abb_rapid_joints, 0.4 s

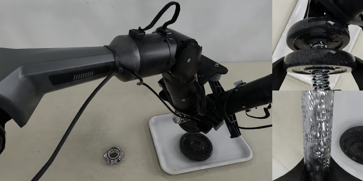R joints -4 102 -49 68 45 6, 352 -187 94, 30 61 -74, -79 -27 -55, 21. L joints -56 124 -107 0 53 0, 303 -143 143, 22 -33 -92, -83 -56 0, 94. Camera 7 -10 487, 75 0 -66, -2 -100 -2
T_ROB_R: MoveAbsJ [-3.5,102.3,-49.4,68.0,44.5,6.1], vmax, fine, tool0;
T_ROB_R: g_MoveTo 21.0;
T_ROB_L: MoveAbsJ [-55.9,124.0,-107.0,0.1,53.4,0.2], vmax, fine, tool0;
T_ROB_L: g_MoveTo 93.7;

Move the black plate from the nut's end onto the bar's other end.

T_ROB_R: MoveAbsJ [-3.6,102.3,-49.5,68.0,44.6,6.0], vmax, fine, tool0;
T_ROB_R: g_MoveTo 0.0;
T_ROB_L: MoveAbsJ [-55.8,127.8,-111.9,0.1,54.3,0.2], vmax, fine, tool0;
T_ROB_L: g_MoveTo 99.6;
